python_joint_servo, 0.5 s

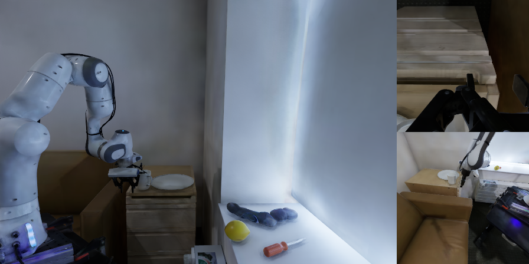R joints 12 35 9 -129 14 178 -38, 534 205 68, 17 16 -97, -65 76 1, 54. Camera -204 -845 563, 78 61 -14, 61 -79 1
arm.servo_j([0.214, 0.615, 0.155, -2.260, 0.248, 3.102, -0.657])
arm.gripper.move(0.054)

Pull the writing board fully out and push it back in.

arm.servo_j([0.208, 0.626, 0.159, -2.250, 0.240, 3.113, -0.663])
